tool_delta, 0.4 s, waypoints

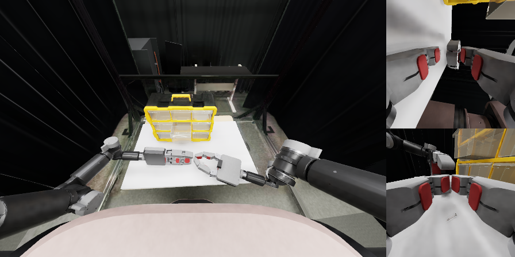R 10 612 301, -93 5 37, 37 1 93, 10. L -12 613 297, 99 15 3, 15 -99 -1, 60. Base. Camera 669, 0 75 66, 100 0 0

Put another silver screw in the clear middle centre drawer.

R500499501500500500499 L497506536500500500501 B500500500
